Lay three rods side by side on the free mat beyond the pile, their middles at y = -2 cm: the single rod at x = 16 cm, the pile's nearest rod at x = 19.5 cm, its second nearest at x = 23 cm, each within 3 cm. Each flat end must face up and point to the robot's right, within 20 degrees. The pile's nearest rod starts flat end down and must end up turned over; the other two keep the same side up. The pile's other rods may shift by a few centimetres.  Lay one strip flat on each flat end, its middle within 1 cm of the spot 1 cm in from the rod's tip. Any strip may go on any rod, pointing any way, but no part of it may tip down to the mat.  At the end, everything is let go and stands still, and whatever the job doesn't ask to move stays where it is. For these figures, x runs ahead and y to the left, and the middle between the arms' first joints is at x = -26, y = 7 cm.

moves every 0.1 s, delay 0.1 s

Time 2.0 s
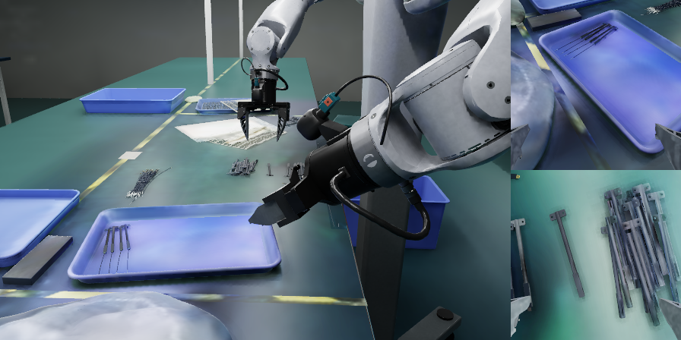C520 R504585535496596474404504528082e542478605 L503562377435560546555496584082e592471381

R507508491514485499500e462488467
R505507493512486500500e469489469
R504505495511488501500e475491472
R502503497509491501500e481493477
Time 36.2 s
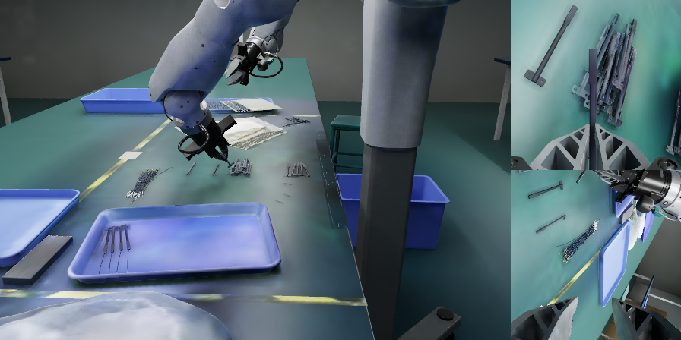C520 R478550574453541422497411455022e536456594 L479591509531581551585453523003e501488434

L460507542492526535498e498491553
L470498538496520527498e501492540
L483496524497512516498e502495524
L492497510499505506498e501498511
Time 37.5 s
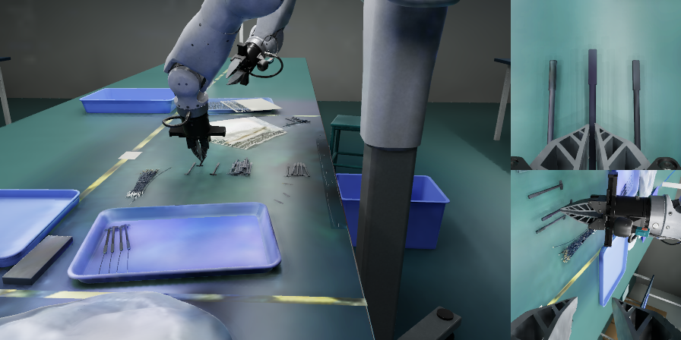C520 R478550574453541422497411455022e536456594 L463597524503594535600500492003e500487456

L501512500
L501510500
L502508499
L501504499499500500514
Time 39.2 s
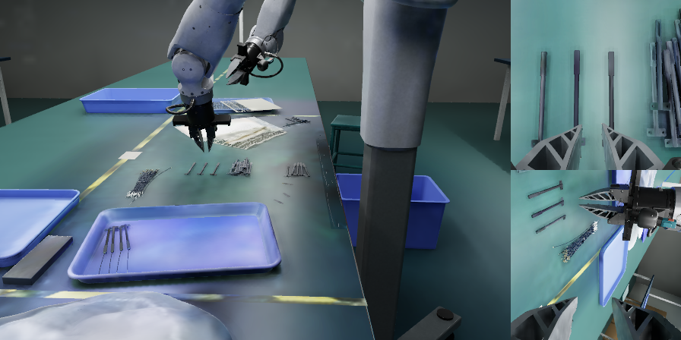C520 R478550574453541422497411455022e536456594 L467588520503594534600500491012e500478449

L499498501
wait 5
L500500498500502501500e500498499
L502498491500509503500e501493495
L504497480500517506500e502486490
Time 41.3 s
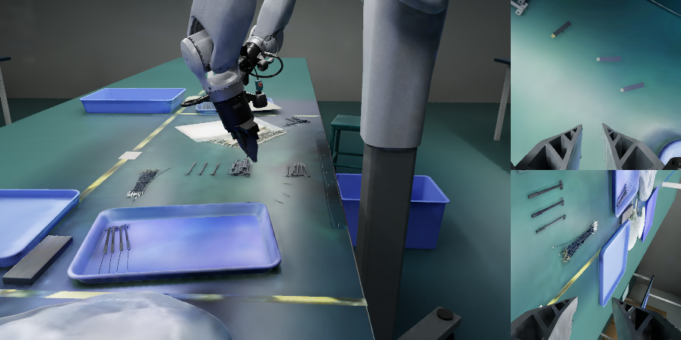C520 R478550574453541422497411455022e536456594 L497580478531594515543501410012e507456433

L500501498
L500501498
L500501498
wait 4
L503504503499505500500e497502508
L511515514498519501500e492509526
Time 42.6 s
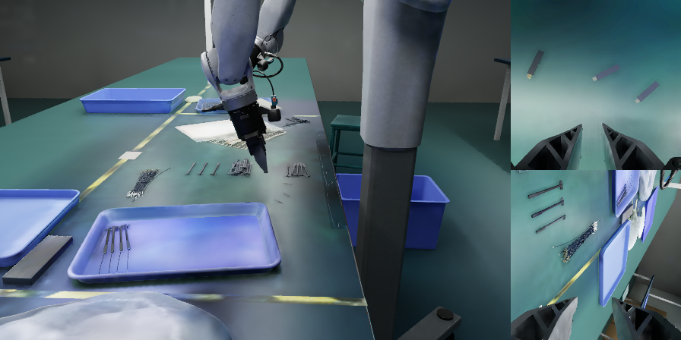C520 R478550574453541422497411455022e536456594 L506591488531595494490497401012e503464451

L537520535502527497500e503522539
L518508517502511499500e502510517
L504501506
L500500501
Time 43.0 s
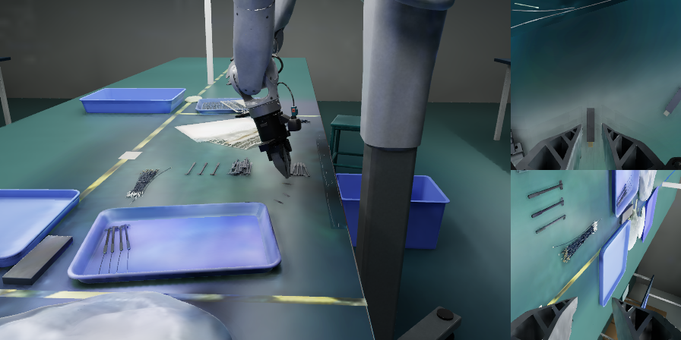C520 R478550574453541422497411455022e536456594 L517598499531594486459500409012e503472465

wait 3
L500501501
L501502500
L501503500
L502504499
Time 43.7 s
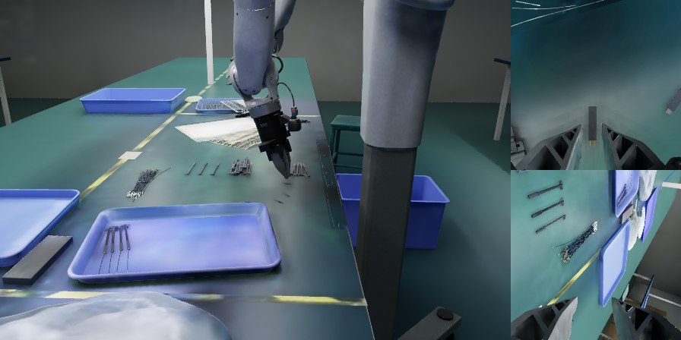C520 R478550574453541422497411455022e536456594 L517598499531594486459500409012e503472465

L502504499
L502504499
L501504499
L502504499
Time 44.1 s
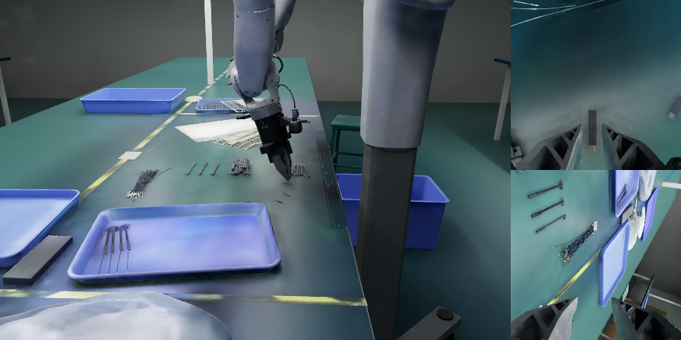C520 R478550574453541422497411455022e536456594 L518599499531594486459500409012e503473465

L502505500e498508497
L502504500e498507496
L501503501
L500503500
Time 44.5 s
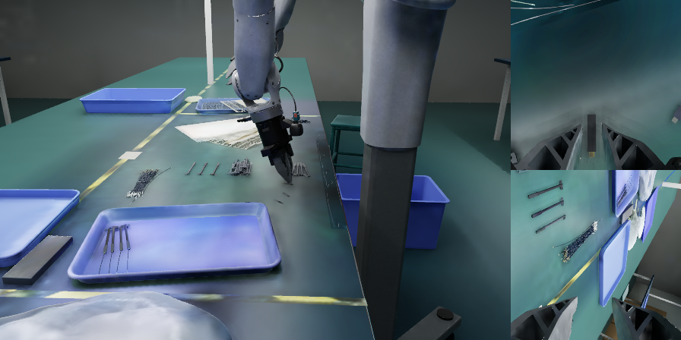C520 R478550574453541422497411455022e536456594 L518601498531594486459500409012e502475465

L500503500
L501502500
hold
hold
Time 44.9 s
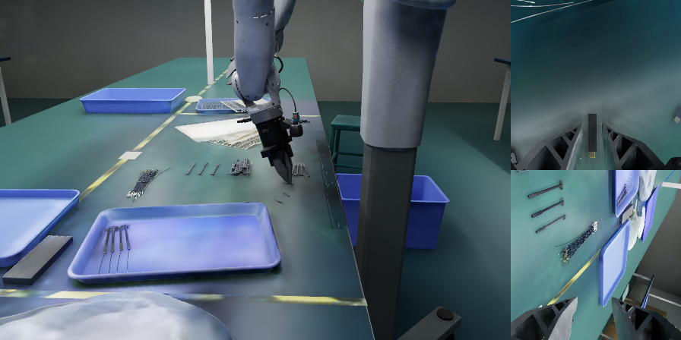C520 R478550574453541422497411455022e536456594 L518601499531594486459500409012e502475465

hold
L500501500499500500488
L500501500499500500488
hold
hold
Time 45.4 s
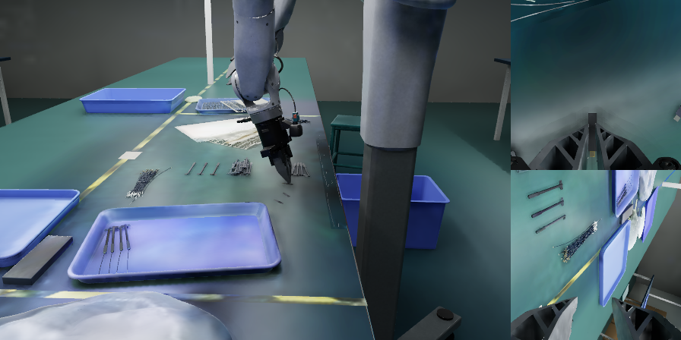C520 R478550574453541422497411455022e536456594 L518601499531594486459500409004e502475465

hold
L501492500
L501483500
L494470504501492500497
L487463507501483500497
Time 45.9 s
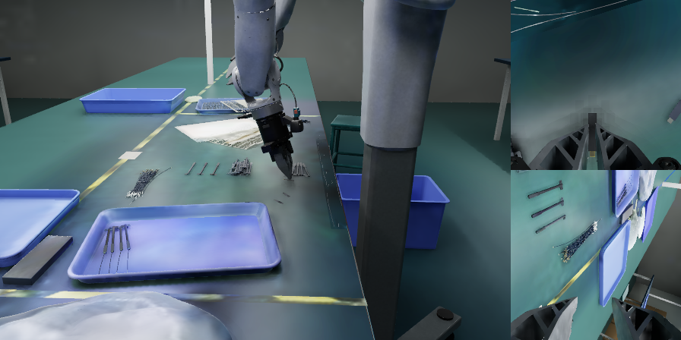C520 R478550574453541422497411455022e536456594 L518597499532594486461500408004e503472464

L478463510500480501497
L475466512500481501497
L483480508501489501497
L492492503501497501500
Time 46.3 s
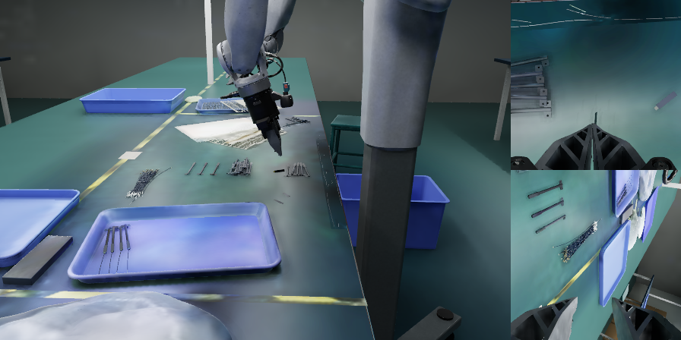C520 R478550574453541422497411455022e536456594 L512584502534594495485500401000e504463459

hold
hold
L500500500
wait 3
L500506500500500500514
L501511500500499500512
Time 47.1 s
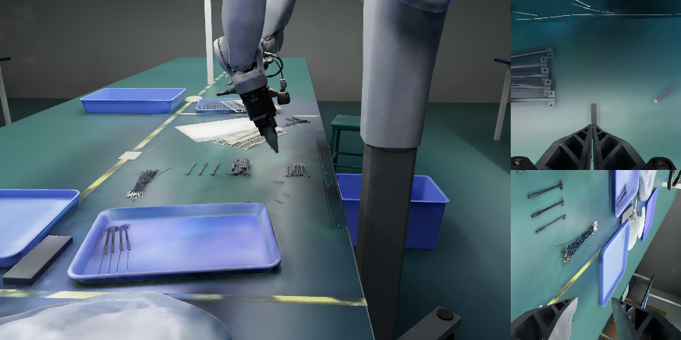C520 R478550574453541422497411455022e536456594 L510583502534594496486500401001e504463458

L502514499500499500509
L502513498
L501512499
L501511499499499500500
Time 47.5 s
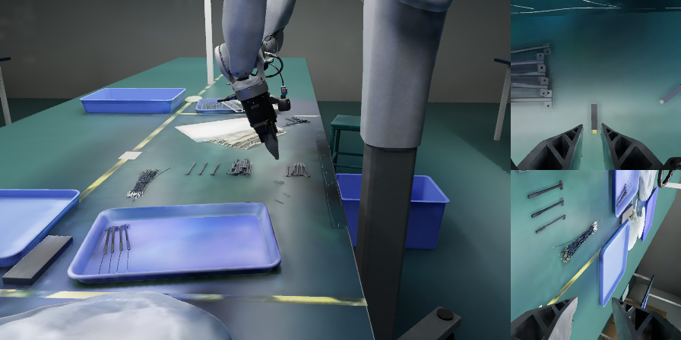C520 R478550574453541422497411455022e536456594 L511587502534594496487501401011e503465458

L501509499
L501508499
L500508499
L500508499
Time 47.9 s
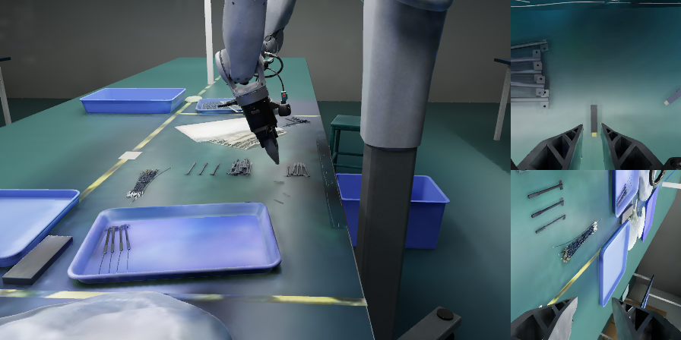C520 R478550574453541422497411455022e536456594 L511590502534594496488500401011e502468459

L501508499500499500500
L501507499
L501507499
L500506499
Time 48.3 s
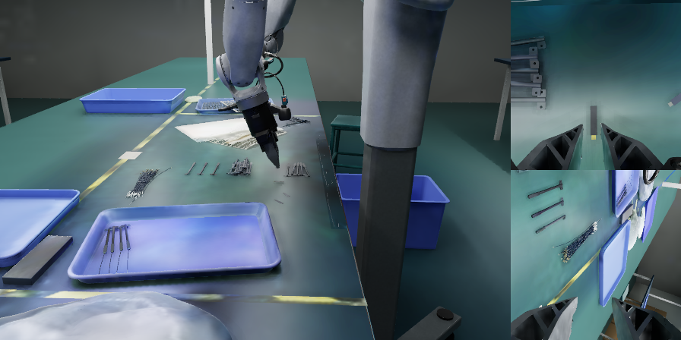C520 R478550574453541422497411455022e536456594 L511593502534594496488500401011e502469459

L501506499
L500506499
L500506499
L500505499
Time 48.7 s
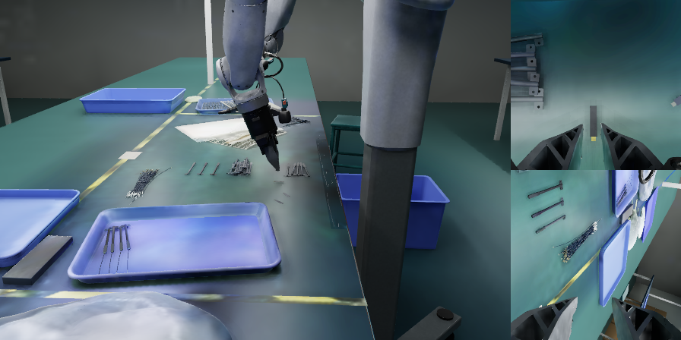C520 R478550574453541422497411455022e536456594 L511595502534594496488500401011e502471460

L501505499
L501506499500499500500
L501506499
L500506499
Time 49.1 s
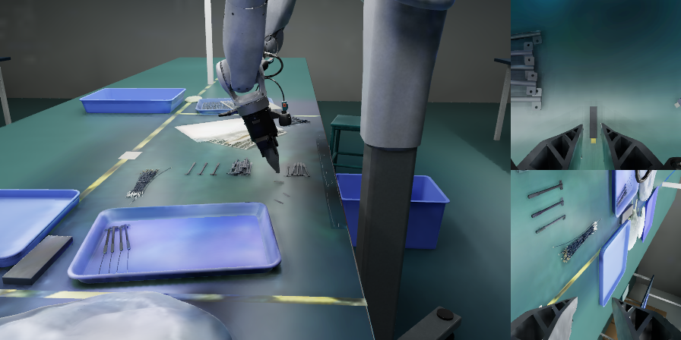C520 R478550574453541422497411455022e536456594 L511596502534594497489500401011e502472460

L500505499
L500504499
L500503500
L500502500
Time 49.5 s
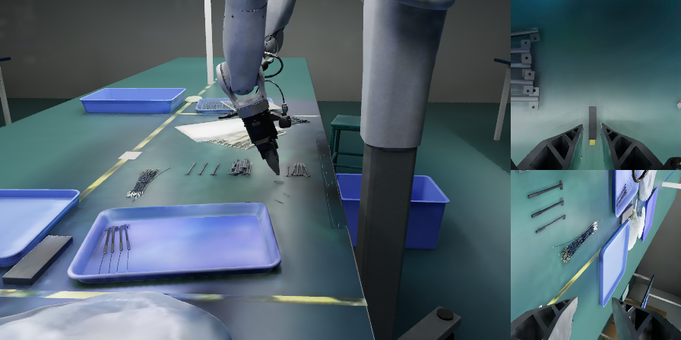C520 R478550574453541422497411455022e536456594 L511597502534594497489500401011e502473460

hold
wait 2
L502504499
L503507499
L503509499
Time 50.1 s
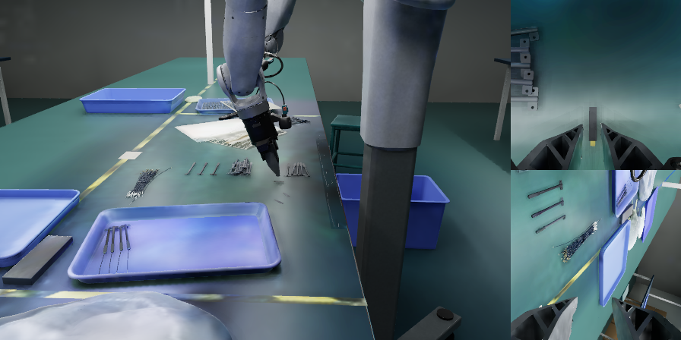C520 R478550574453541422497411455022e536456594 L512598502534594497489500401011e501473460

L503509500
L502507500
L501505500
L500503500500500500488
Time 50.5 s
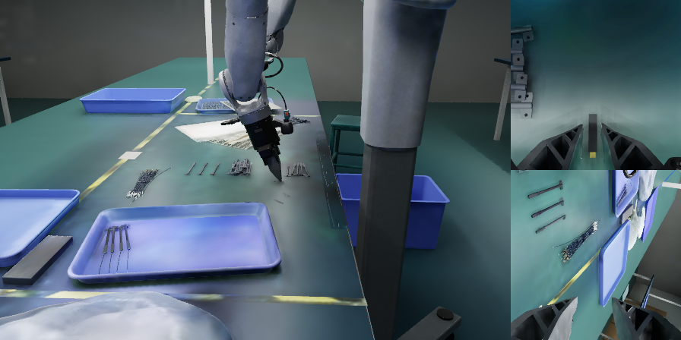C520 R478550574453541422497411455022e536456594 L513601502534594497489500401011e501476461

L500501500500500500488
L500501498
L500501498
L500501498
L500492498
L500483498
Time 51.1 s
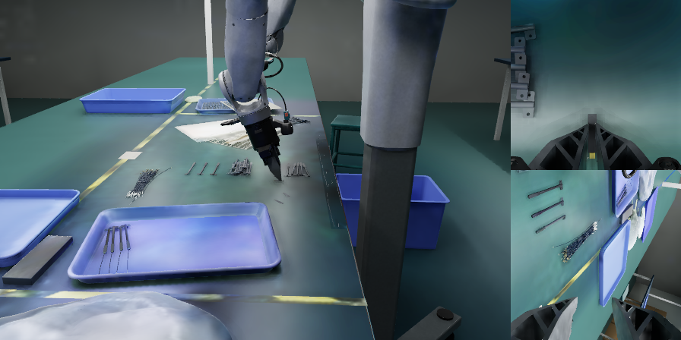C520 R478550574453541422497411455022e536456594 L513601502534594497489501401004e501475461

L493470503500492500497
L487462507500483500497
L478462510500480501497
L475465512500481501497
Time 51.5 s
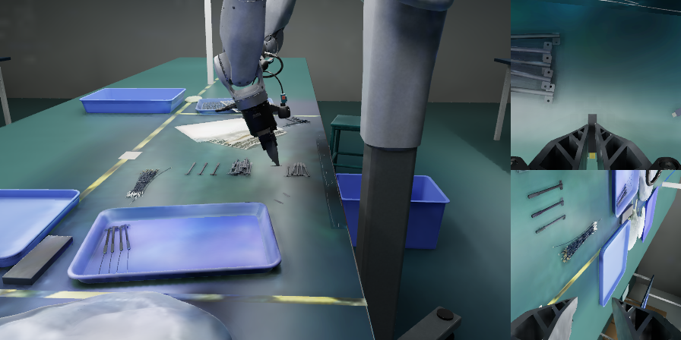C520 R478550574453541422497411455022e536456594 L510590503535594501505499400004e502468457

L483479508501489501497
L492492503501497501497
hold
hold
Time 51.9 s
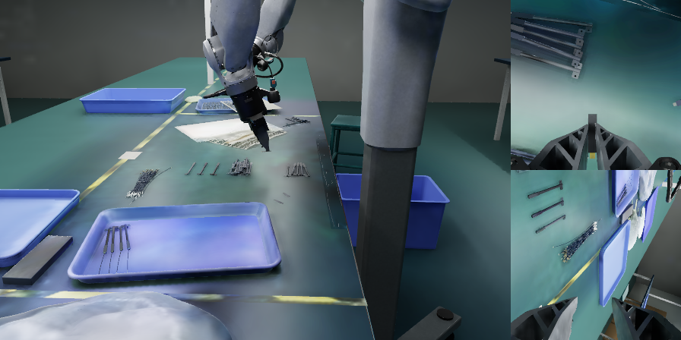C520 R478550574453541422497411455022e536456594 L505583505534594506518500402004e503464454

hold
L497500503500498500497e500501501
L488503511501493502497e499505503
L476507520501485503497e497512505
L467511528502479503497e496518508
L457513532502474504497e496523510
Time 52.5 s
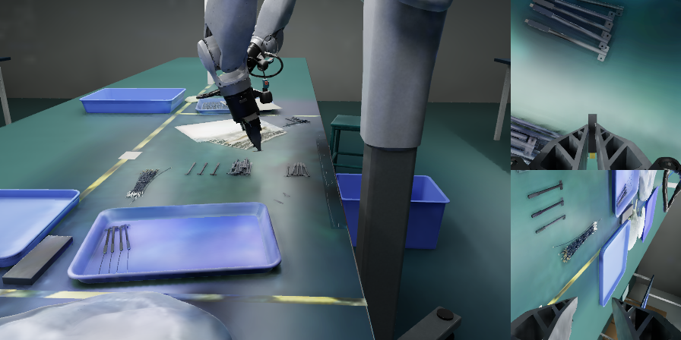C520 R478550574453541422497411455022e536456594 L498585511529595512533502406004e502467455

L451514533502469504497e496527511
L449514533502466502497e497530512
L450514529502465501497e499532513
L453514524501465500497e500532513
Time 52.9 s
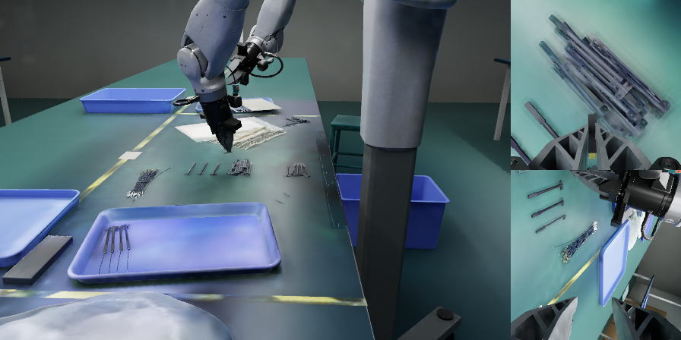C520 R478550574453541422497411455022e536456594 L478590523516595525571506430004e501477460

L457512519501466498497e502531513
L464511515502468496497e503529512
L471510511502472496497e504526510
L478508507502477496497e504522508
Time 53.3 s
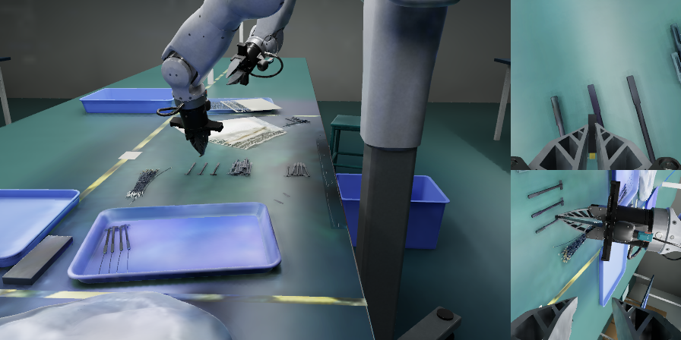C520 R478550574453541422497411455022e536456594 L461594530506595532596504471004e502488464

L485506505502483496497e504516507
L491504503501490498497e503510505
L497503501500496499497e501505502
hold
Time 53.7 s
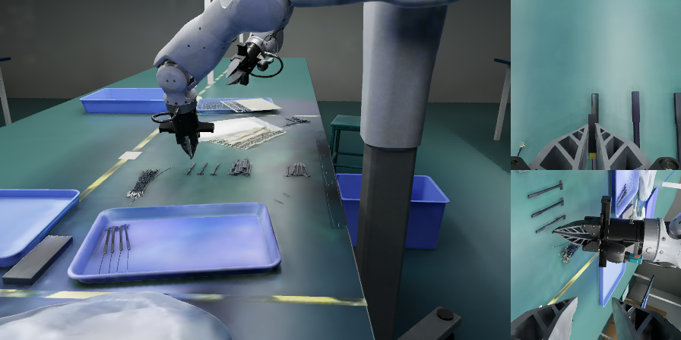C520 R478550574453541422497411455022e536456594 L455596532502594534600500492004e503494467

hold
L502500501
L502500501
hold
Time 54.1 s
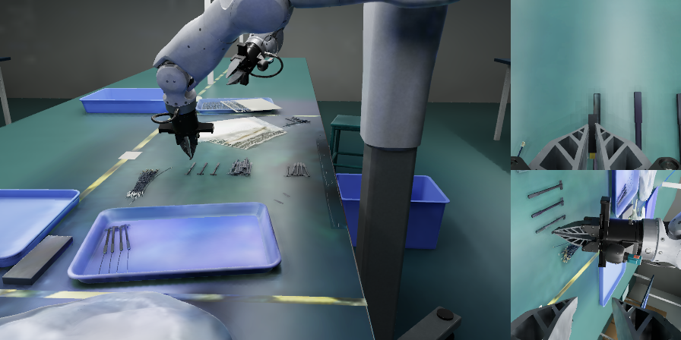C520 R478550574453541422497411455022e536456594 L455596532502594534600500492004e503494467

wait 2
L501503505
L502507509
L504509511500501500497
L503510511
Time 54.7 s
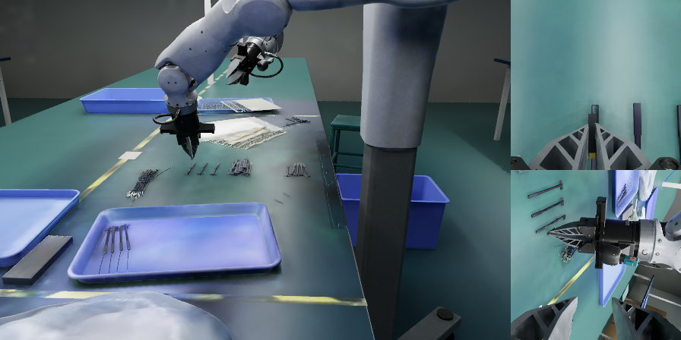C520 R478550574453541422497411455022e536456594 L456597535503594535600500492004e504496469

L501508506
L501507501
L499504498
L499502498
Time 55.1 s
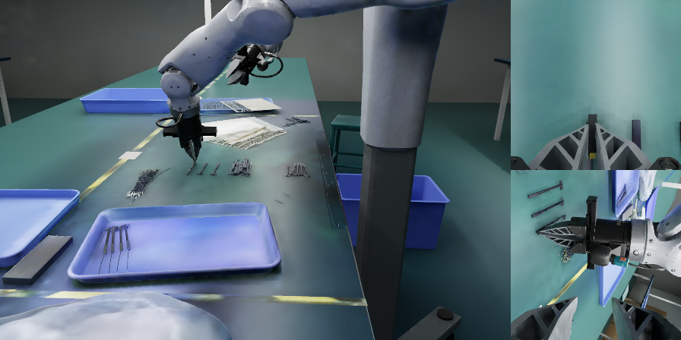C520 R478550574453541422497411455022e536456594 L456600537503594535600500492004e505500472

hold
hold
hold
hold
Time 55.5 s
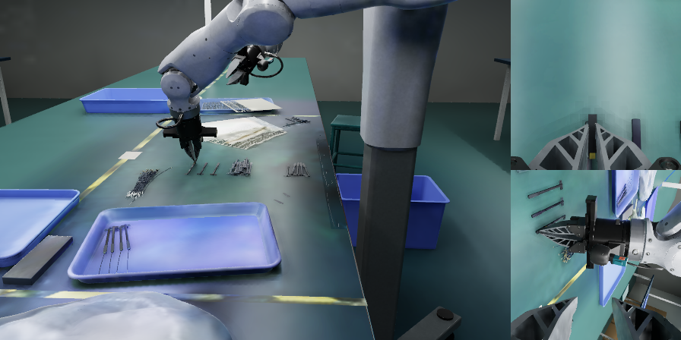C520 R478550574453541422497411455022e536456594 L457600537503594535600499492004e506500472

L499500499499501501514
L499500500499501501509
L499499501500500500505
hold
hold
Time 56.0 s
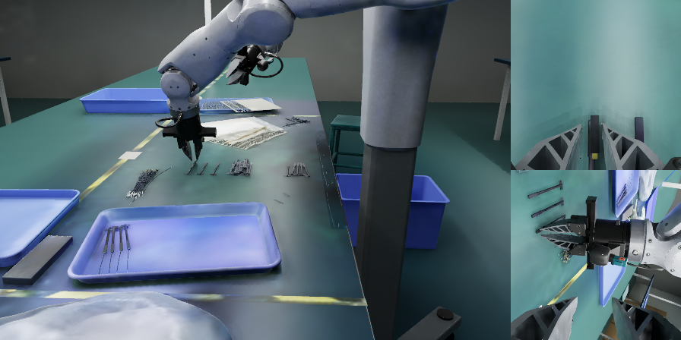C520 R478550574453541422497411455022e536456594 L456600537503594534600500491012e506500472

hold
L501492500
L501483500
L502469495500492501500
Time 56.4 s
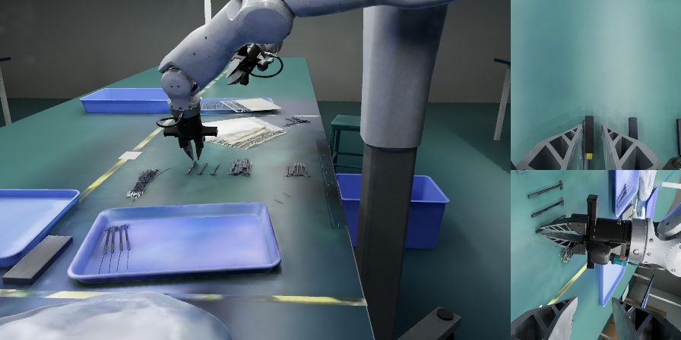C520 R478550574453541422497411455022e536456594 L457600537504594534600499491012e505499472

L506461491500483501500
L515459486501481500500
L519462484501481499500
L513477489500490499500e497486469
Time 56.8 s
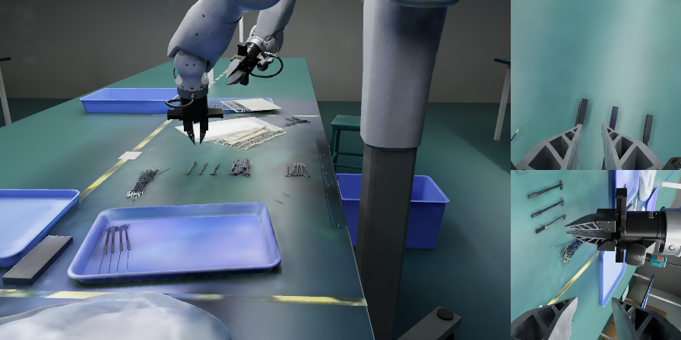C520 R478550574453541422497411455022e536456594 L460586532495594533599500515012e500483458

L504489498e499498487
L501498501
hold
hold
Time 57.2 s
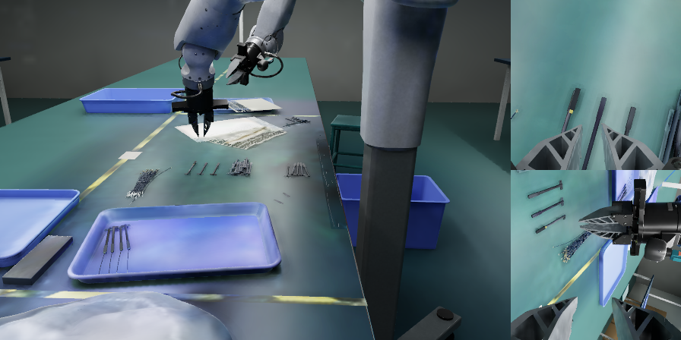C520 R478550574453541422497411455022e536456594 L463581531493594533598500520012e500480452

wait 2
L500501498e500500498
L502505491500500501500e500499493
L505510481499500502500e500497487
L509515470497499503500e500495481
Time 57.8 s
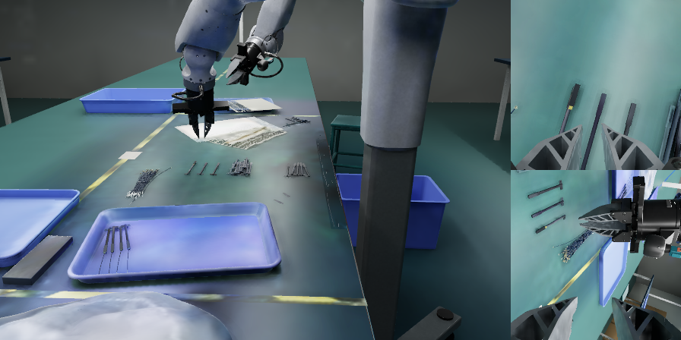C520 R478550574453541422497411455022e536456594 L463582530493594534598501520012e500480451

L513517462497499503500e501493476
L521519457498499502500e502492471
L527518452498498502500e504492467
L535517450498497501500e506492465
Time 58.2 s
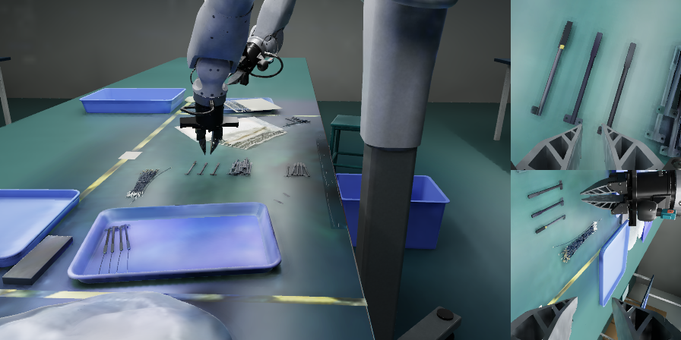C520 R478550574453541422497411455022e536456594 L469590514487595530598507521012e500478440

L542514451499495500500e508492464
L547510453500494499500e510492464
L552505457501493498500e512492464
L554501462502492497500e513493466
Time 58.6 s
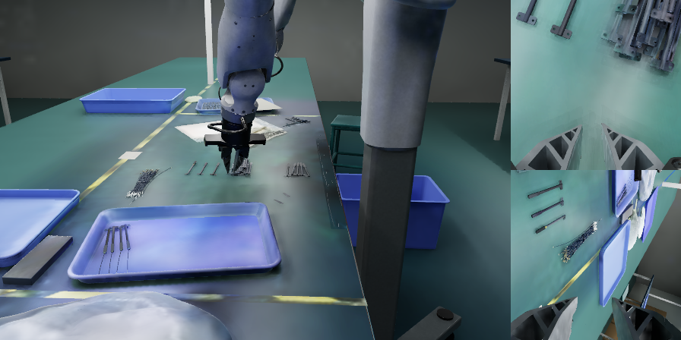C520 R478550574453541422497411455022e536456594 L486595495484595529596508528012e504475426

L555497468502491497500e514495468
L552493474502491497500e514496471
L547490481503492496500e513497475
L538490486502493497500e512497480
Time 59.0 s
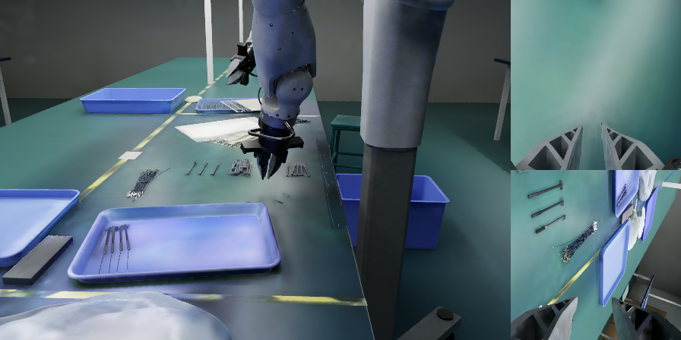C520 R478550574453541422497411455022e536456594 L507593484484594530592504539012e509474414

L528492491501494498500e509499486
L518494495501496498500e505499492
L507497498e503498496
hold
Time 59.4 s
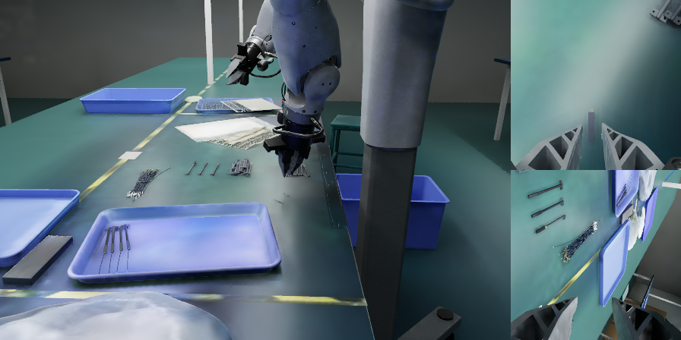C520 R478550574453541422497411455022e536456594 L517591481484594530589500545012e512473409

hold
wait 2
L499505500
L499510501
L499514501
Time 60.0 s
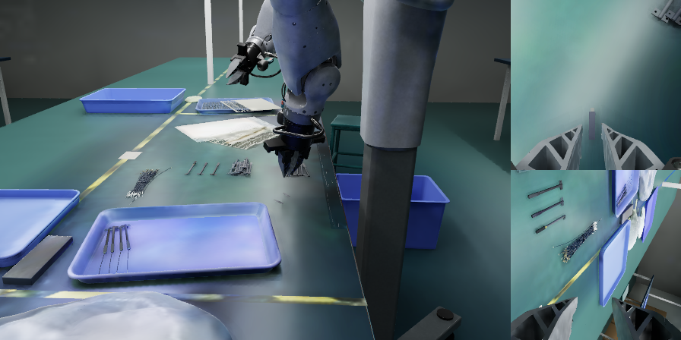C520 R478550574453541422497411455022e536456594 L516592481484594530589500546012e512474409

L500514501
L500513502
L500513502
L499513502
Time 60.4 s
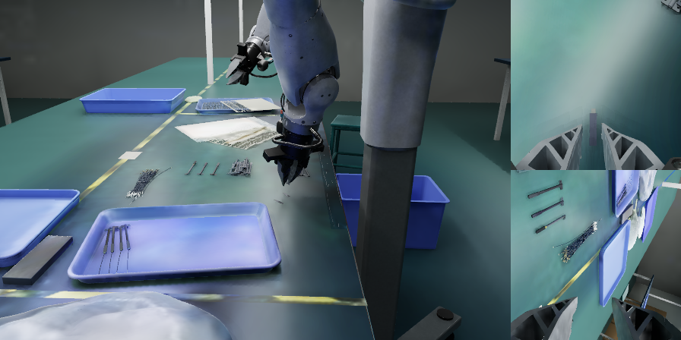C520 R478550574453541422497411455022e536456594 L516597481484594530589500546012e510478411

L499514502
L500510502
L501507501
L501503501501500500488
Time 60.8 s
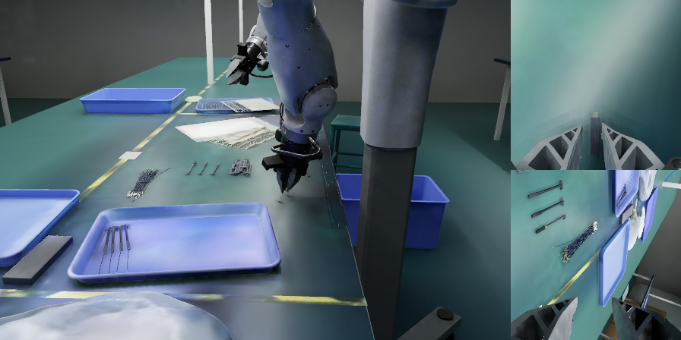C520 R478550574453541422497411455022e536456594 L516601481484594530589500546012e508481413

L501501501500500500488
hold
hold
hold
